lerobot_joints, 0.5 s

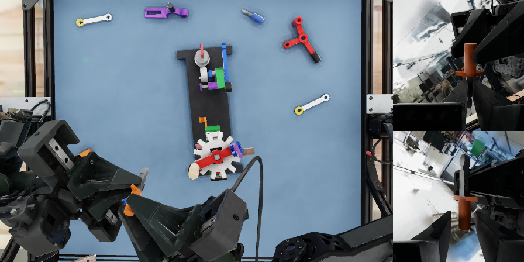R joints 25 118 112 8 65 142, -92 84 418, 63 78 3, -62 53 -58, 23. L joints -23 66 41 41 -29 45, -68 91 387, 11 -96 25, -78 -24 -58, 5. Camera 4 2 697, -2 3 -100, 0 -100 -3
{"right_j1.pos": 25.3, "right_j2.pos": 117.5, "right_j3.pos": 111.7, "right_j4.pos": 7.8, "right_j5.pos": 64.9, "right_j6.pos": 142.2, "right_grip.pos": 29, "left_j1.pos": -23.1, "left_j2.pos": 66.1, "left_j3.pos": 40.9, "left_j4.pos": 40.6, "left_j5.pos": -28.7, "left_j6.pos": 44.8, "left_grip.pos": 7}

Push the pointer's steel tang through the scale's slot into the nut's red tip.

{"right_j1.pos": 25.0, "right_j2.pos": 117.8, "right_j3.pos": 112.3, "right_j4.pos": 7.5, "right_j5.pos": 64.6, "right_j6.pos": 142.3, "right_grip.pos": 24, "left_j1.pos": -23.1, "left_j2.pos": 66.1, "left_j3.pos": 40.9, "left_j4.pos": 40.6, "left_j5.pos": -28.7, "left_j6.pos": 44.8, "left_grip.pos": 0}
